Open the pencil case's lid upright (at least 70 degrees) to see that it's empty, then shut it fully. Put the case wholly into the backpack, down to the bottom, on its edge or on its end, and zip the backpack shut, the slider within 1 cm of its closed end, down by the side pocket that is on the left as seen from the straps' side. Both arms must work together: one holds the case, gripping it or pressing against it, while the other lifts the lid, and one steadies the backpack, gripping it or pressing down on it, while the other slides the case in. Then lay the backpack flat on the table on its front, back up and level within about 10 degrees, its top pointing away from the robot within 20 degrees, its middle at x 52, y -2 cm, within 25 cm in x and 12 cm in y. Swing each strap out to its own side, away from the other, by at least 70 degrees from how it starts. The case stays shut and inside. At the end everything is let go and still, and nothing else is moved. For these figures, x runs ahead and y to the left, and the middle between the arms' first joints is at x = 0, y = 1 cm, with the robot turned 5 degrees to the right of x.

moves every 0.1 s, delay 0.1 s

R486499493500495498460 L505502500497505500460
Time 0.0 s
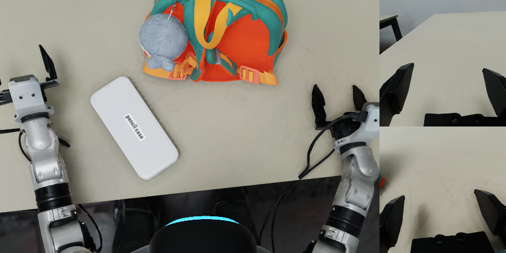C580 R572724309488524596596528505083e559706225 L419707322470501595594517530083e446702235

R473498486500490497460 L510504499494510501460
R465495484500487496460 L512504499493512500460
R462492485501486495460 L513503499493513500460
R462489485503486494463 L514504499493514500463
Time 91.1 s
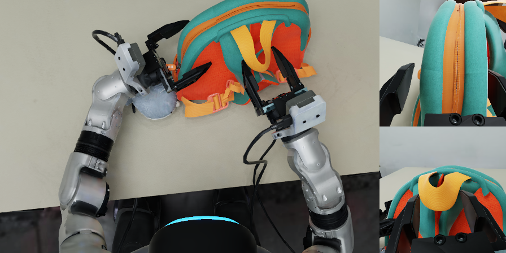C580 R526672309457487589590501543047e561703235 L504690320587477543542490410082e454693256

L506496496502503499500
L505496496502502500500
L505495496502502499500
L505495495502502499500
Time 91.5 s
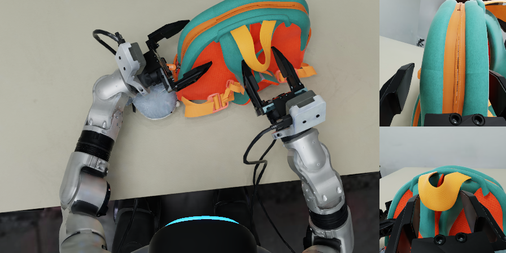C580 R526672309457487589590501543047e561703235 L505690320587477543542490410082e455693256

L504497496
L505497496502502500500
L504497496502502500500
L504497496502502500500
L505496496502503500500
L504496496502503500500
L504497496
L504497496
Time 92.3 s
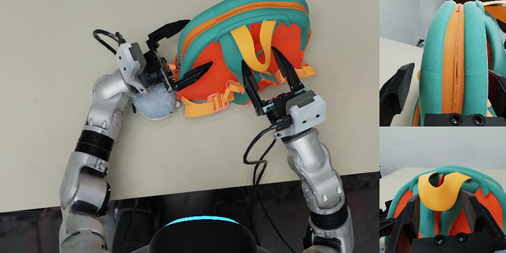C580 R526672309457487589590501543047e561703235 L505690320587477543542490410082e455693256

L504496496
L504496496
L504496496
L504496496
L504496496
L504496496
L504497497
L504497497
L504497497
L504497497
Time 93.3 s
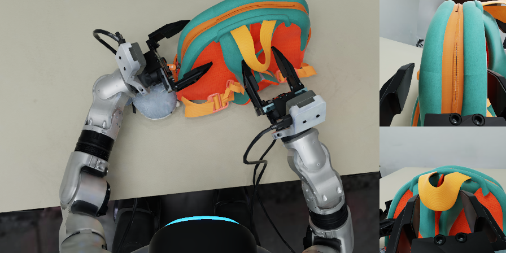C580 R526672309457487589590501543047e561703235 L505690320588477542541490409082e455693257

L504497497
L504497497501501499460
L504497497501501499460
L503497498501501499460
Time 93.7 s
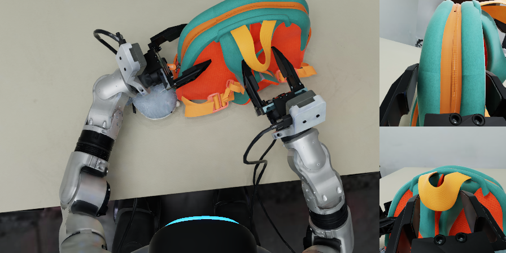C580 R526672309457487589590501543047e561703235 L505690319588477542541491409069e455693257

L503497498501501499460
L503497498501501499460
L503497498
L503497498
L503497498
L503497498
L503497498
L503497498
L503497498
L503497498
L503497498
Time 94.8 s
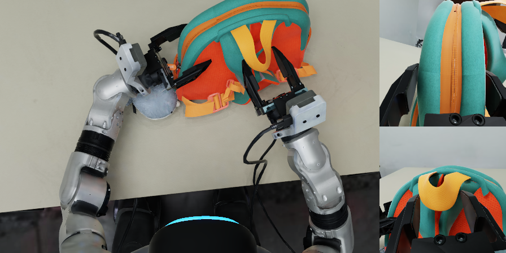C580 R526672309458487590590501543047e561703235 L505690319588477542541491409069e455693256

L502498498
L502498498
L502497498
L502497498
L502497498
L502498498
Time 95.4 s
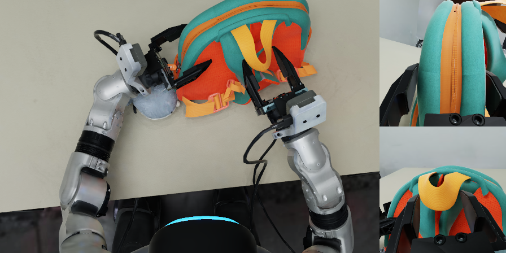C580 R526672309458487590590501543046e561703235 L505690319588477542541490409069e455693256

L502498498
L502498499
L502498499
L502498499
L502498498
L502498498
L502498499
L502498499
L502498499
L502498498
R501501498500500500519 L502498498
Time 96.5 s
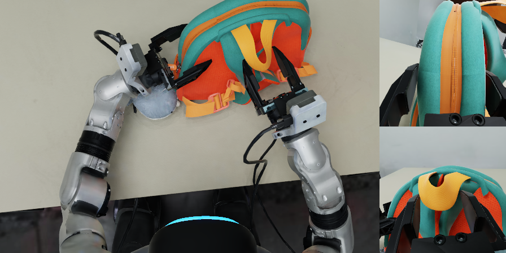C580 R526672309458487590590501543046e561703235 L505690319588476542541490409069e455693256

R501500496500500500519 L502498498
R502500492500500500516 L502498499
R504501490 L500498500
R509502481 L500498500
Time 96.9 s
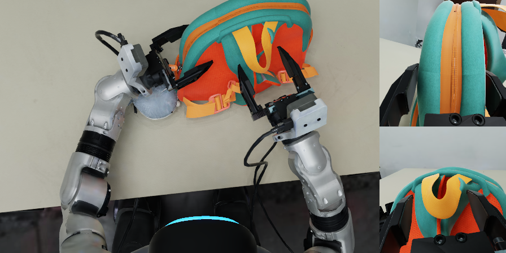C580 R527672307457486589590501543064e561703234 L506690319588476541540490409069e455693256

R513501473498501500500 L499498501
R524499481495501498500 L499498501
R534497492492501497500 L499498501
R534499500491502497500 L499498501
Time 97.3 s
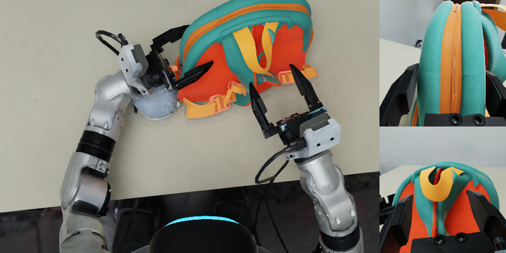C580 R532671300458490590591500542064e565701227 L506690319588476541540490409069e455693256

R537503506489503498500e522478496 L499495500499500499490
R540503509488503497500e522475499 L498493499496500499490
R539503511489503497500 L498491499495500498490
R539505513489502499500 L495491495493500497490
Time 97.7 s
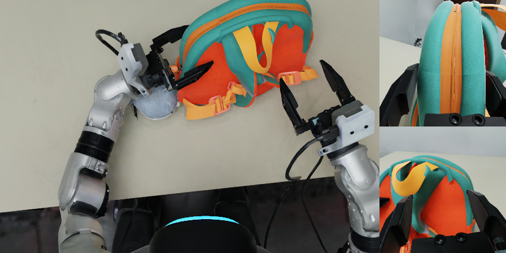C580 R544671302459503591591499541064e573693227 L506690319588478542540488409069e453693256

R540506516489500498500 L493492491492500496490
R539508516490500497500 L492491489492500495490
R539511517490500497500 L492491486491500495490
R538512519490499497500 L490491483490500494490
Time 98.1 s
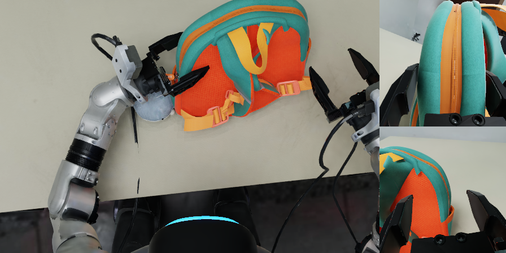C580 R555673307457515589590501543064e578685229 L504689315588480544539477411069e449695252

R536511518491499497500 L490491483491501494490
R525509511494500498500 L489490480489501494490
R514507504496501499500 L487490478487501493490
R507502501 L486492476485501493490
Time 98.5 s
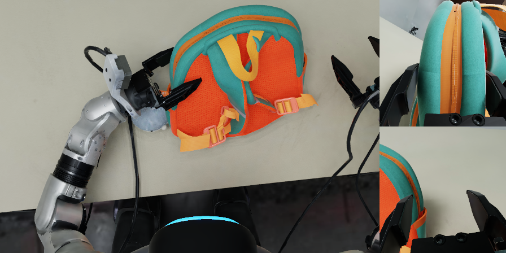C580 R564676313455524586589502546064e579679233 L500689309587483547538462416069e443696246

R505498500 L487492477485501492490
R505497500 L487493478485501492490
R505497500 L487495479485501493490
R505497500 L488495479485501493490
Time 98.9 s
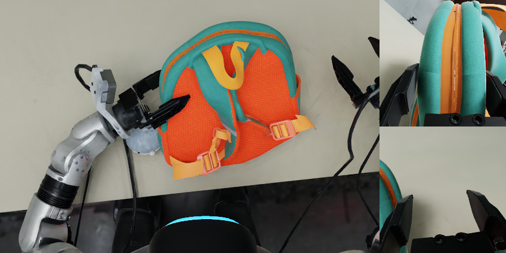C580 R564677313455525586589502546064e579679233 L496690300586487549534443425069e438696238

R505497500 L488495480485501493490
R505497500 L488497482485501492490
R504498500 L488498485484501493490
R502498500 L490503498484501493490
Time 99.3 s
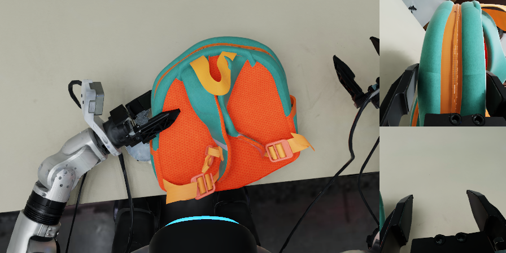C580 R565677313456525586589502545064e579679233 L492690294586492551530427438069e434694232

L493507509484501493490
L494512519483501493490
L495517520481501493490
L497520519481501494490e513506516
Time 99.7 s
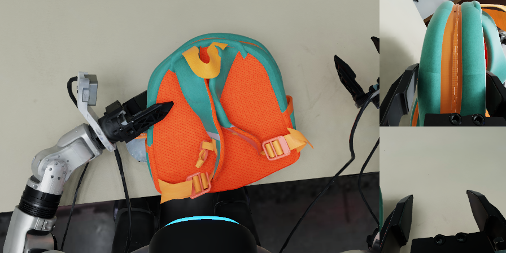C580 R565676313456525586589502545064e580679233 L491693297586496550524416452069e434693234

L498521518481500493490e516509515
L499521516482499494490
L497521518482498495490
L501519516482499494490
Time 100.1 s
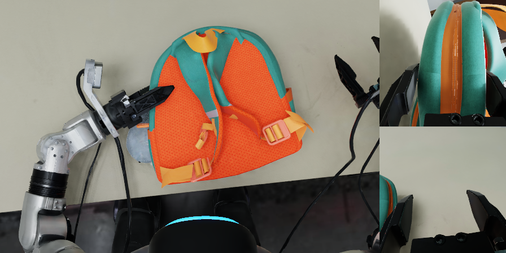C580 R565676313456525586589502545064e580679233 L491701304586502551519406472069e439695241

L505519514481501493490
L506519512482501494490e520503518
L505518510483500494490e521503516
L502511506489500496490
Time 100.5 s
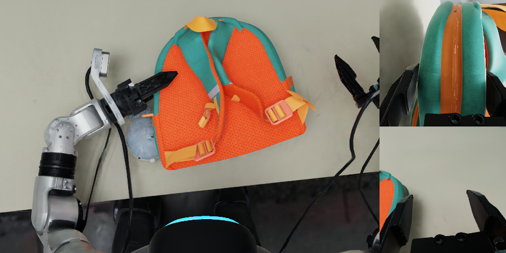C580 R565676313456525586589502545064e580679233 L494708309586509550514401493069e444694248

L498509506492500498490
L500507505493500498490
L502506504493501497490
L502503501495501497490
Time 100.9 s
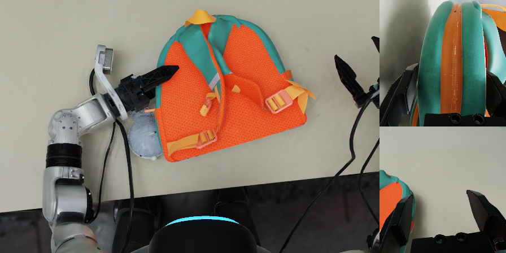C580 R565676313456525586589502545064e580679233 L494712312586514550514401504069e448694252

L502502500496501497490e508499506
L503501501496501497490e509499507
L502501503495501497490
L499502504495501497490
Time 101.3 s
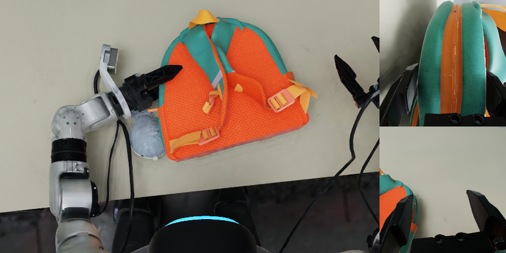C580 R565676313456525586589502545064e580679233 L495715313586517548514401510069e450693254

L501502502496501497490
L501500499497501497490
L501499497
L502495498500501497490
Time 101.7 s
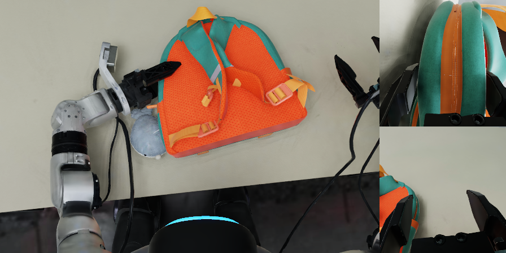C580 R565676313456525586589502545064e580679233 L495717314586520548514402515069e451691257

L502494498500501497490
L501494499501501496490
L501494499501501496490
L501495498501501496490
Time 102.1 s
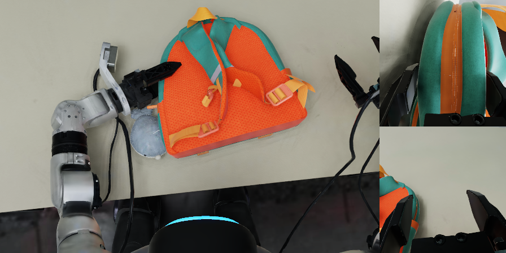C580 R565676313456525586589502545064e580679233 L495717314586519547514402515069e451691257

L501495498
L501494499
L501494499
L501494499
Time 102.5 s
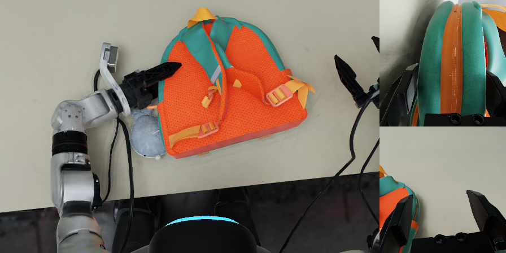C580 R565676313456525586589502545064e580679233 L495717314586519547514402515069e451691257

L501494499
L501494499
L501494499
L501494499
L501494499
L501494499
L501494499
L501495499
L501496499
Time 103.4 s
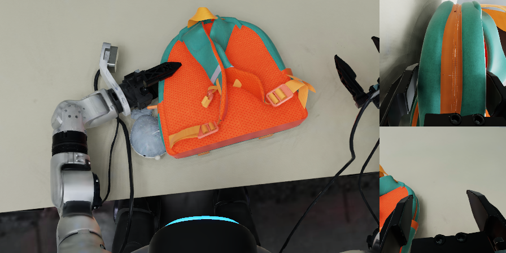C580 R565676313456525586589502545064e580679233 L495716314586518547512402514069e451691257

hold
hold
hold
hold
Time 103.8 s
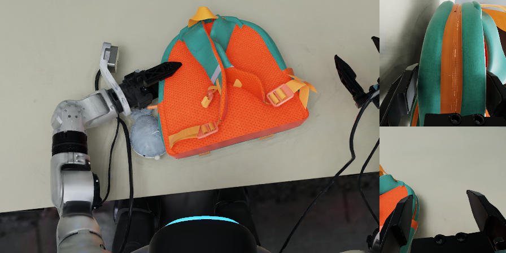C580 R565676313456525586589502545064e580679233 L495716313587517547511402514069e451691257

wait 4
L501501499500502500490
L503501497500505501490
L505504494499507502490
L506507492498508502490
L504505494499505501490
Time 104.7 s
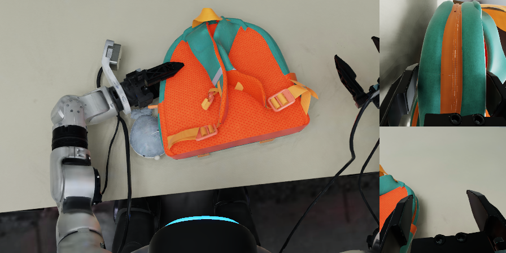C580 R565676313456525586589502545064e580679233 L497715313589516542511401512069e452689259

L501506496499503501490
L500504497
L500503499
L500502499
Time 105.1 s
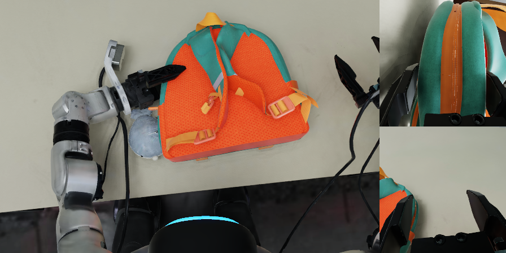C580 R565676313456525586589502545064e580679233 L497716312591516539511401513069e453687261

hold
hold
hold
hold
R489502495500495499460 L500501500500500501514
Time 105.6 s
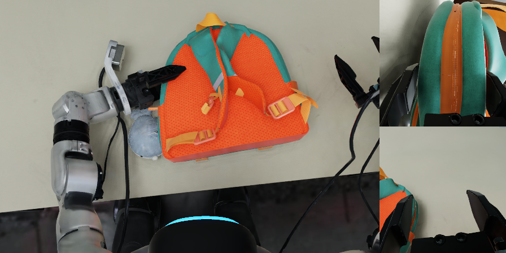C580 R565676313456525586589502545064e580679233 L497716312591516539512401513069e453687261

R478505490498489499460 L500502500500500501514
R470505486498486498460 L491500501500497501512
R468504485498485498469 L481504502499494503500
R468505485497485498482 L469501501501491504500
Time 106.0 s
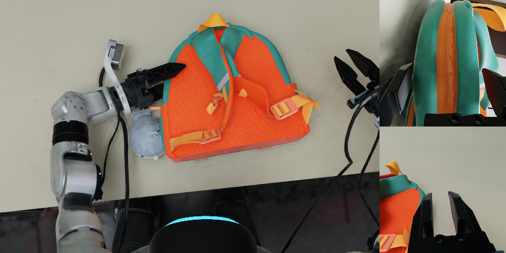C580 R559678309448528581584500554010e580679232 L496714312591514540510401512082e452687260

R469505486497485498500 L460498501503489506500
R477505490497489499500 L469494501504492505500
R479504490498490499500 L472488498507493507500
R478503490498490499500 L470488493508493510500
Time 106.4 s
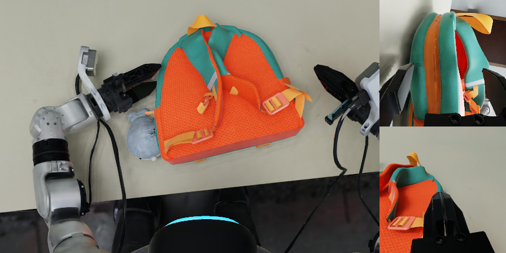C580 R550679305437532571575500566000e580678232 L485713311585515550512401509082e445691252

R478503490498490499500 L469487492509493511500
R477503490498489500500 L469482494510493511500
R476504489498488499500 L466483493510492512500e492506480
R479503490498490499500 L468486493509493511500e495505484
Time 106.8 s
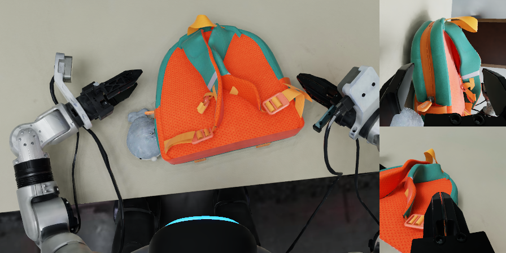C580 R543681301430535562566500575000e580678233 L475707308580518557522403499082e440694244

R479503490498490499500 L466488493508493512500
R479503490498490500500 L461492493507493513500
R479503490498490500500 L460492493507494512500
R486503493498493500500 L471497496504496508500
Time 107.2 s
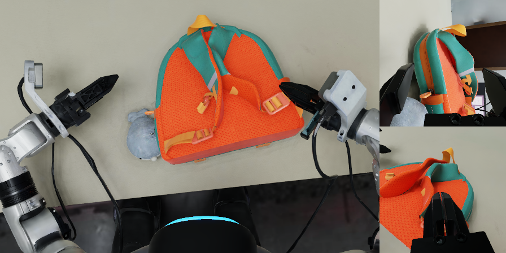C580 R536682298424537553557500582000e580678234 L465700305574518564533406488082e436694239

R492501496498496500500 L475500496502496507500
R496501498 L476501497501495506500
R498499499 L475501497502495507500
L479502497501496506500
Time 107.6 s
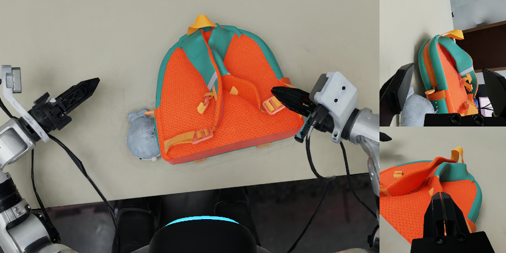C580 R533682297422539549553501585000e579677235 L457696304572518567539410482082e432690237

L480503498500496506500
L482504499500495505500
L483505499500495505500
L483505499499495505500
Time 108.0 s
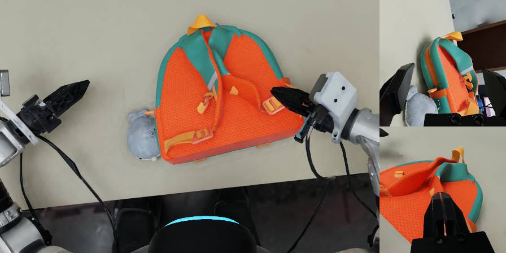C580 R533682296422538549553501585000e579677235 L454695303571518568542411480082e430689236

L483504500500496505500
L484504500500496505500
L486507500498496504500
L489508500497496503500e495495494
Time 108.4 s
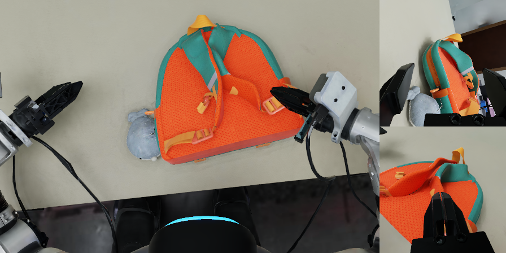C580 R533682296421538548553501585000e579677235 L451693302570518569544413478082e429687235

L490509501497496503500
L492508501498496502500
L493508501498496502500
L492507501498496502500
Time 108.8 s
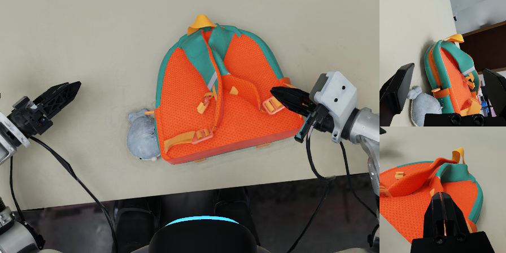C580 R533682296421538548553501585000e579677235 L450694302569518570545413479082e428686234

L493507500497497502500
L493507500497497502500
L492508501497497503500
L492508501498497503500
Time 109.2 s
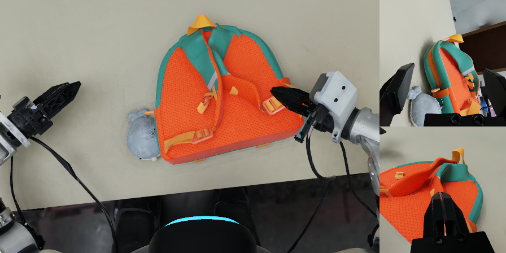C580 R533682296421538548553501585000e579677235 L450694302570518570544413478082e428687234

L492508501498497503500
L492508501497496503500
L492509501497496503500
L492507500497496503500
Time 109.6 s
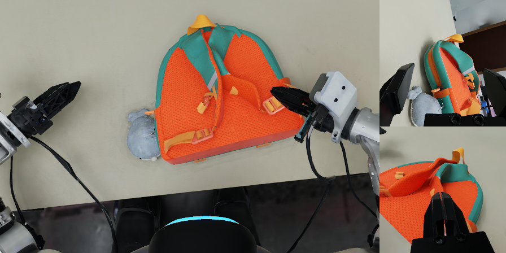C580 R533682296421538548553501585000e579677235 L450694303570518569544413478082e428686234

L493507500498497502500
L493507500498497502500
L492507500498497502500
L492509501497496503500
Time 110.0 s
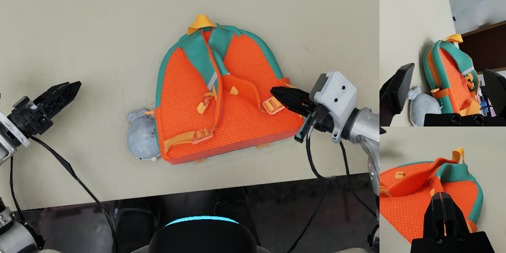C580 R533682296421538548553501585000e579677235 L450693302570518569544413478082e428686234

L492509501497496503500
L492508501497496503500
L492507500498497502500
L492507500498497502500
